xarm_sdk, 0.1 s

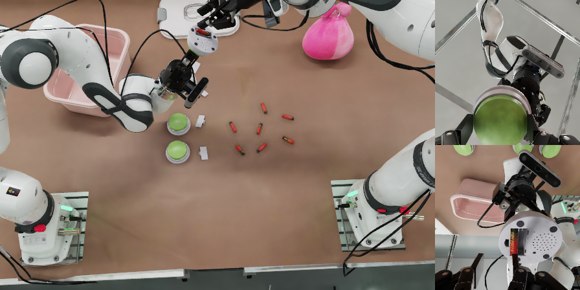R 386 -10 472, -1 80 -59, -100 -1 0, 36. L 344 5 412, 1 -50 87, 85 -46 -27, 67. Camera -272 -23 1195, 39 -1 -92, -5 -100 -1
right.set_servo_cartesian([385.9, -9.9, 471.9, 179.5, 53.6, -89.7])
right.set_gripper_position(364)
left.set_servo_cartesian([344.0, 4.8, 412.5, -17.1, 24.7, -125.7])
left.set_gripper_position(672)

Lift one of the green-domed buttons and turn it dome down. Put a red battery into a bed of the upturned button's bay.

right.set_servo_cartesian([386.5, -7.6, 467.8, 179.9, 53.7, -89.4])
left.set_servo_cartesian([344.0, 4.8, 412.5, -17.1, 24.7, -125.8])
left.set_gripper_position(278)
